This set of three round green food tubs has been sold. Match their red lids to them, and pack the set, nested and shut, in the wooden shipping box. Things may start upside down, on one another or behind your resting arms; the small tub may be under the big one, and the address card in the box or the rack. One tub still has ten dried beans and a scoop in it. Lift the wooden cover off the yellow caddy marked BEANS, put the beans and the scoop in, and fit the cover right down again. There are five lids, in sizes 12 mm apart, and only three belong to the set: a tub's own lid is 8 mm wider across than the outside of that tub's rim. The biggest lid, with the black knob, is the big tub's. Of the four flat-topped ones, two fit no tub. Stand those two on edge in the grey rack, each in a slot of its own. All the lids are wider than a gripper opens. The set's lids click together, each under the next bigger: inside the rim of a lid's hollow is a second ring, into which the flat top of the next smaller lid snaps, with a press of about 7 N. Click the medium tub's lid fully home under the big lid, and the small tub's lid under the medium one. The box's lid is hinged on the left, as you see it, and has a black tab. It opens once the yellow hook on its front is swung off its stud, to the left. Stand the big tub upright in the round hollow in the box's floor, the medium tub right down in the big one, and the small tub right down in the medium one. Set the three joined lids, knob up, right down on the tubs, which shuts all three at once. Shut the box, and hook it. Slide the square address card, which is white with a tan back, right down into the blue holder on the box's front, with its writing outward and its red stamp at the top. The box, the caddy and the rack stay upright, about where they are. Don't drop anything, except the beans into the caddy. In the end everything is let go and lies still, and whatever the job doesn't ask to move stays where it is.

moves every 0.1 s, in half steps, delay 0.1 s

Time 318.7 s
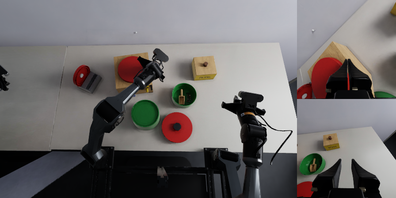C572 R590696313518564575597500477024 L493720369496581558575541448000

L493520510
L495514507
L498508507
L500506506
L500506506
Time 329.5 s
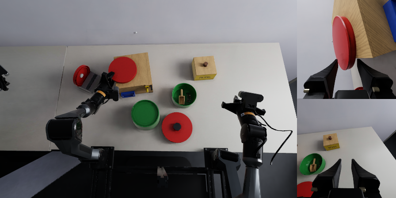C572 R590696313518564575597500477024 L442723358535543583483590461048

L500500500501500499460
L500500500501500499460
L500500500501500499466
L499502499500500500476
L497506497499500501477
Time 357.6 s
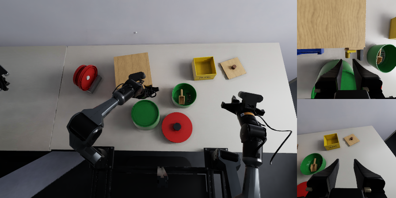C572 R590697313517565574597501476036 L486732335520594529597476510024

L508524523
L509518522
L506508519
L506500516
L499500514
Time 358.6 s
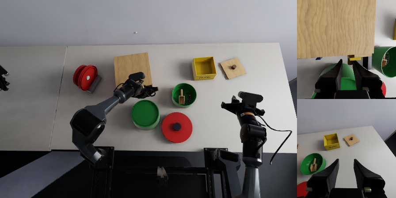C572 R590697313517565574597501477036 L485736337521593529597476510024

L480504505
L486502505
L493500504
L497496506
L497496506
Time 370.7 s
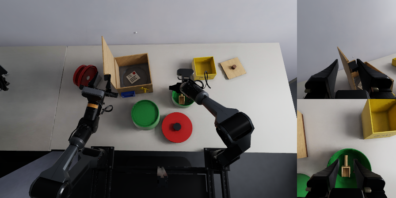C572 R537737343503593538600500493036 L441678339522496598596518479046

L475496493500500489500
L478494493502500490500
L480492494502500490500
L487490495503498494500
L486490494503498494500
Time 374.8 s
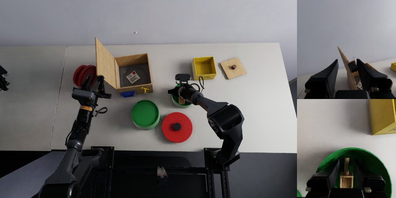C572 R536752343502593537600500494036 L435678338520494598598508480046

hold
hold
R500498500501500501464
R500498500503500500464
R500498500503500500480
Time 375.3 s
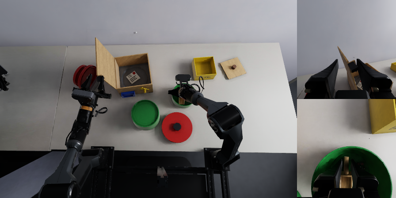C572 R536753342502593537600500494011 L435678338520494598598508480046

R500498503501500501490
R499498501500500500490
R499498501500500500490
R499478501 L507498496
R500458500 L514496492
R501432501 L512498478
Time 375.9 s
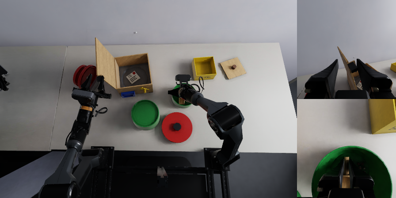C572 R536752342502593537600500495011 L435678338520493598598508480046

R501414504 L507504466
R501418504 L504512466494496500500
R509426524501496499490 L501512466492496497500
R517434545503494497490 L497508467489494494500
R522436559503492497490 L497502467488494492500
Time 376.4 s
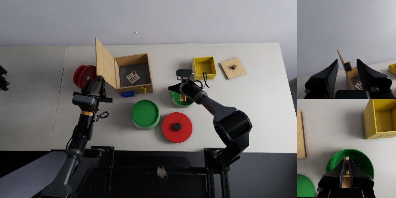C572 R536738344502593538600500496011 L437674332519491598598507482046

R530448568504492496490 L500490497484496488506
R538466571503494494490 L502472528479498484506
R544482574503496494490 L505456547478500479500
R533492551 L507474537482500484500
R538492550 L514492542478502488505
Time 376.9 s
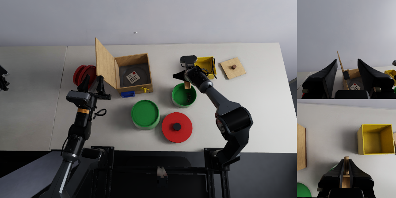C572 R542729359502591542600498500011 L437665333516495599598494483052

R545492554500498497490 L523498549474504489505
R555490566 L532492558468506486500
R542492548 L527500544474506489500
R545494546 L534508542474506489500
R552494547500500500490 L541516547469506490505
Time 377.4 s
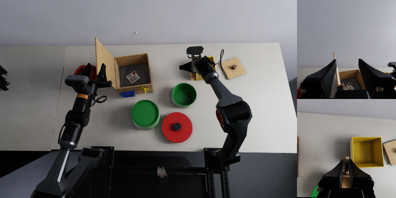C572 R551728370503590543600496501011 L440661342518507598597484483056

R563494556 L547510554468508489500
R549494542 L537512540473506492500
R551498537497500503490 L544520541469504490505
R557502538 L555528548465504489500
R555502536 L552530545466504490500
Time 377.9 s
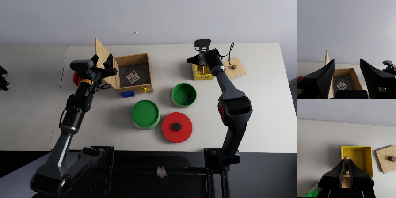C572 R562728379503590543600497501011 L448660352523521595595473483064

R546516526496498504490 L552542542463502493505
R532526517493494504490 L556554543459502494500
R519526509493494504490 L550552533463502493500
R511526506493496504490 L547564530463500496505
R506526503494496503490 L550572530461498496505
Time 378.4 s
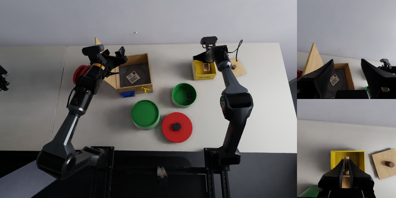C572 R570733384500592540600499503011 L459666362526541588593464490072

R504520502494496503490 L543564523465498494500
R504510502 L533574521463494499505
R503500503 L529584522460490501500
R503496503 L523572517466490499500
R503496503 L512580513465488503505
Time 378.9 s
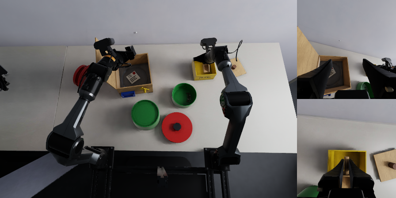C572 R570736384498593538600500505011 L465677367524557578591459502079

L505588514463486504505
L502574511469488504500
L503582506467488506500
L501590504466486507500
L501580501470488509500
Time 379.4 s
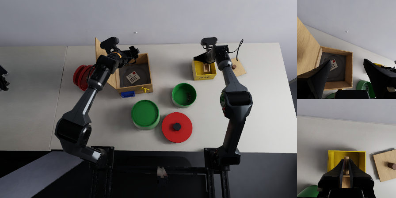C572 R570735384498593537600500505011 L466691371517572567590462519083

L500586497468486510500
L500590494466486513500
L500580492470488512500
L499586487468486513500
L498592486467484514500
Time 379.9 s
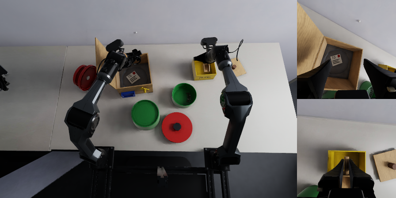C572 R570735384498593537600500505011 L466706372506584554589471535083

L498580486471486513500
L502584482468486513500
L506586480468484513500
L509576481471486510500
L505582476470488509500
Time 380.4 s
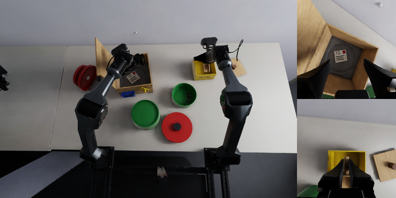C572 R570735384498593537600500505011 L467723370495593536586485550083

L502580476470488506500
L502570476474490505500
L501562475476492503500
L499554479480492502500
L499548479483494502500
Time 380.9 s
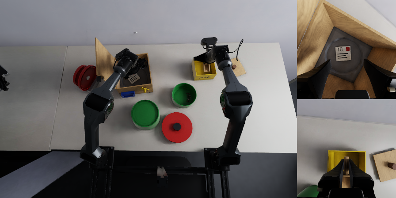C572 R570735384498593537600500505011 L467734369491596526583493555083

L498544480484494501500
L498538483486496502500
L498534483487496501500
L496532484489496502500
L496530484489496502500
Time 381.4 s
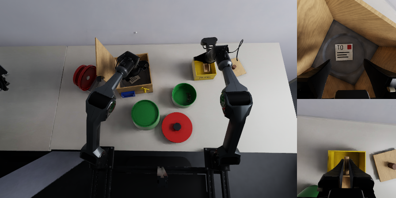C572 R570735384498593537600500505011 L468740368491597520582495558083

L495530486489498502500
L495528486490498501500
L495520486491498502500
L496516487491498502500
L495516486491498502500
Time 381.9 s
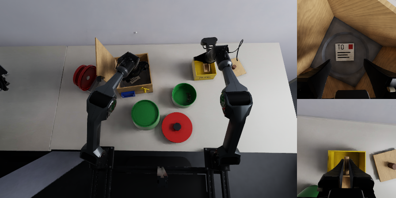C572 R570735384498593537600500505011 L468742367491598518581497559083

L495516486491500502500
L496514487493500501500
L496512487493500501500
L496512487493500501500
L496510490494500503500
L495508491
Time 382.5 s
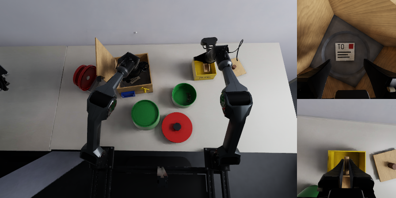C572 R570735384498593537600500505011 L468744366491598516580498559083

L497504494
hold
hold
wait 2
R499520501
R499538501
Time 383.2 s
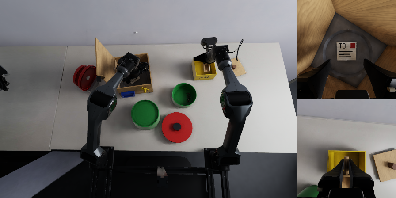C572 R570735384498593537600500505011 L467744366490598515580499560083

R500558503
R500564500
R500560500
R500546500
R500536500
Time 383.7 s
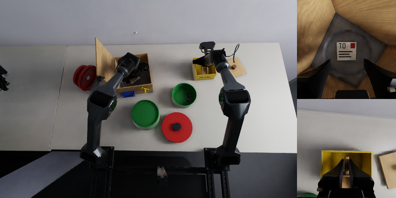C572 R570746384498593537600500505011 L467744366490598515580499560083

R500530500
R500526500
R500526500
R500524500
R501522499
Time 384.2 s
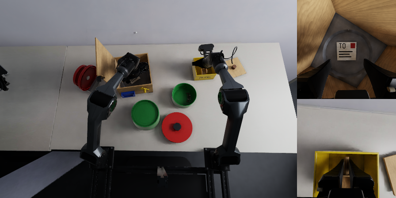C572 R570751384498593537600500505011 L467744366490598515580499560083

R502520496500502500490
R500518494497502500490
R500512494
R500508494
R499504496
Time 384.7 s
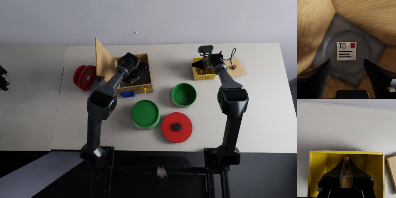C572 R570753384498593537600500505011 L467744366490598515580499560083

R499504496
R500504497500502500514
R500504497500500500512
R500502497500500500508
hold
hold
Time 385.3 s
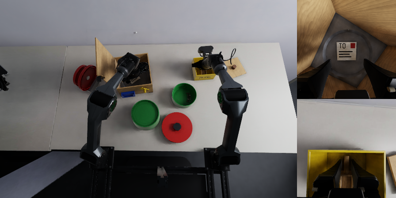C572 R570754383498593536600500504022 L467744366490598515580499560083

hold
hold
hold
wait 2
L499518499
L497532497
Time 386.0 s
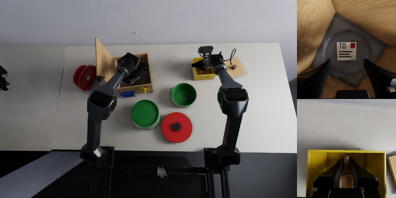C572 R570754383498593536600500504022 L467744366490598515580499560083

L499536499
L501534504
L501528507
L500524508504500499500
L500520508
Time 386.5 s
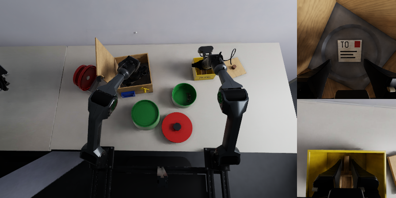C572 R570754383498593536600500504022 L467751363489599512581501559083

L498518510
L498518510503500500500
L498518510
L498514510
L498510510
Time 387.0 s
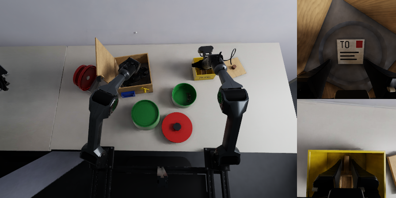C572 R570754383498593536600500504022 L467754363489599511581502559083

L498510510
L498510510
L498510510
L498510510
L498508507
L497508503
L497506500
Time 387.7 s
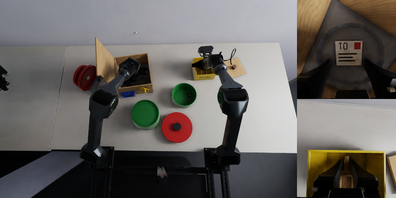C572 R570754383498593536600500504022 L467754364490599514581500559083

L497506500
L497506500499498501460
L497508500499498501460
L494506497497500500460
L496506496497500500460
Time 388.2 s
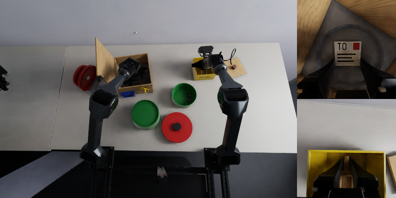C572 R570754383498593536600500504022 L467754365490598515581500559063

L496506496496500501460
L496506496497500500460
L497504497
L496506496
L496506496
L497504497
L496504496
L497504497
L497504497
L496504496
R499480499 L496474496
R499460499 L496444496
R499438499 L496410496
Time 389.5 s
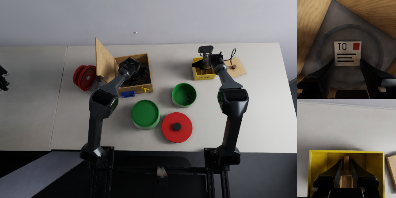C572 R570752384498593537600500504022 L466754365490598514581500559063

R499426499 L500376497
R499422499 L508354503509502495490
R499422499 L511350503514502492490
R499450499 L510390502513502493490
R499474499 L510428499509502495490
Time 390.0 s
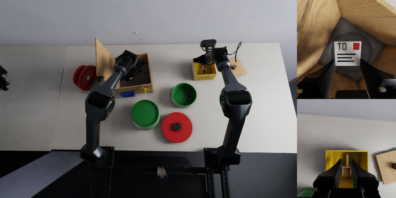C572 R570737384498593537600501505022 L465735365489598515580500560063

R499492499 L510454499504502496490
L510462499504502496490
L510462499504502496490
L510464499506502497490
R496494498500500500505 L514456503509508495490
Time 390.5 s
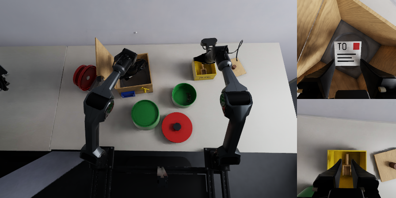C572 R570736384498593537600501504022 L465733364490598515580499560063

R494492497500502500505 L517454506512512495490
R489486494500504503508 L527446508517520492490
R485480489500504503506 L536440510522526491490
R479476486500506506509 L551438508525532488490
R477476483500506506506 L562440508526538487490
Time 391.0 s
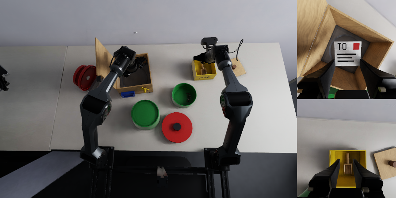C572 R569733383498593537600502502033 L468723366496597524586491551063

R475478479498508507509 L575454504526540484490
R474480478498508507507 L584464499525542483490
R473478476498508507509 L592476494522542482490
R473478476498508507507 L597484493522542482490
R480486481497506506500 L571488494516530488490
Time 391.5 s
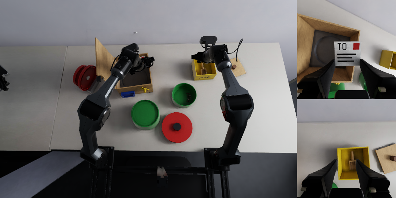C572 R564727380496592539600506496050 L484715365516591537595475521063

R482488481497506506507 L571490492516528488490
R481486477497506506506 L578490488516530485490
R484488480497506506500 L567492490515526486490
R480484478498506507507 L574496486518526487490
R477482475497506508507 L580502481519528485490
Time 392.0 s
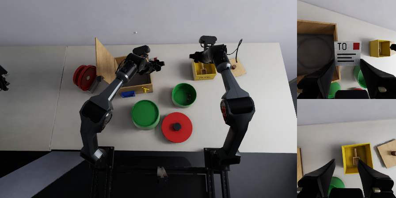C572 R561723378495592539599508492057 L496715363529587540594467502063

R478486476495506507500 L573502482518526487490
R474482475497508508506 L573510476516526488490
R473478471497508508506 L573520473516528488490
R473478471497508508500 L572526472516528491490
R472472466498510510507 L575530469519528491490
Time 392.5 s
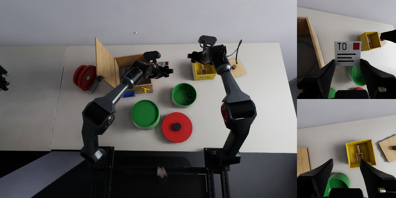C572 R557716373494592539598513487067 L512718358545580540589461479063

R469468463497512511507 L578534466522528491490
R472474466498510510500 L565534470519524494490
R469468463500510511507 L565524470526522493490
R466462458498512513506 L565510470533522491490
R465454453498514515507 L566496472540520490490
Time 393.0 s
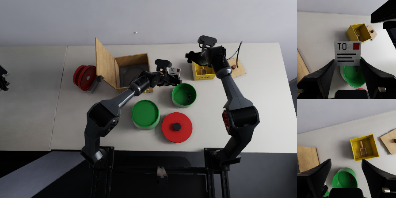C572 R552708367491591541596519480080 L525722350556571542581461457063

R465448450501514516505 L562484473544518492490
R470446449502514517500 L551472475547514495490
R472446449502514517500 L541464476550510498490
R475446447501514518500 L529456479551506499490
R477448445501514518500 L521456481552504504490
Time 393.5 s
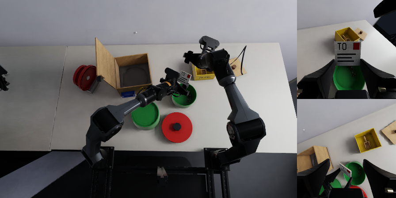C572 R546694358486588546591530471084 L535720344564556553573476437063

R477456442498514518500 L506458483551498508490
R477464442496514517500 L495462483551494511490
R474478440492512518500 L482466484549490515490
R473486438489512518500 L475466485546488517490
R470498438485510516500 L465470486543486523490
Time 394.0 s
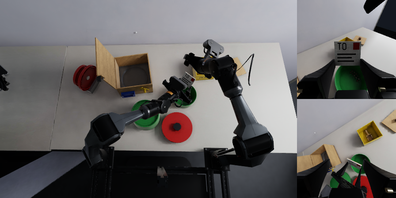C572 R542685347480586548583540462084 L535713339560541569574504433063

R467506438484508515500 L457472486541484524490
R467518443481506515500 L454478485537484526490
R470524449481506512500 L455482487530486524490
R473526459483504511500 L462484489523488519490
R481522471487502507500 L472486493516490512490
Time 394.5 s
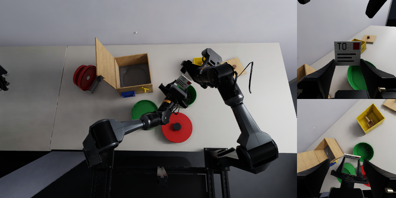C572 R537686337476588541578543454084 L529710336549534581576529442063

R485522481490502504500 L479488495512492508490
R485524487491500502500 L483492496510494507490
R488526490493500504500 L485492495508496506490
R488526492494500503500 L486492497508496506490
R486524497 L486492497507496505490
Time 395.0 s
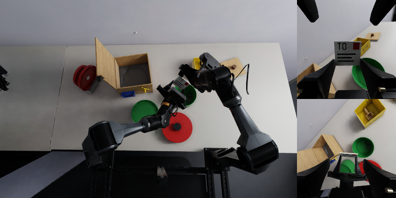C572 R534690334474590536576542450084 L526709335544532584575538446063

R485522498496500504500 L486492497507494505490
R487522498 L486492497507496505490
R489518500 L489492497507496502490
R490514501 L492494497
R493512501 L494494500
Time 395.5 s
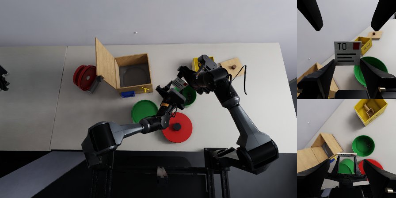C572 R533691333474590535575542450084 L524709335542531585575541448063

R493512501 L496494498
R493512501 L496494498
R493512501 L496494498
R494510503 L499494499
R496508501
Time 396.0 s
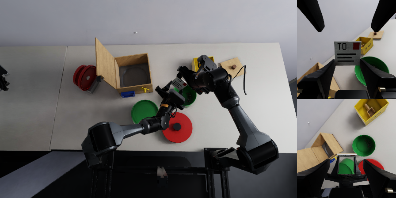C572 R533692333473590535575543450084 L523708335541530586575542450063

R499506501
hold
hold
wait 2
R496510504
R490520507500500497500
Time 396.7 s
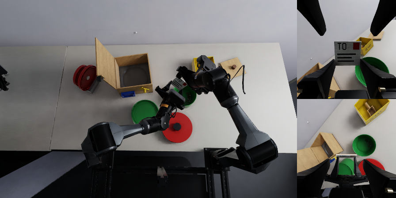C572 R532693333473590535575542449084 L523708335541529586576542450063

R487528509
R488528511
R495524513
R498518510
R500516508
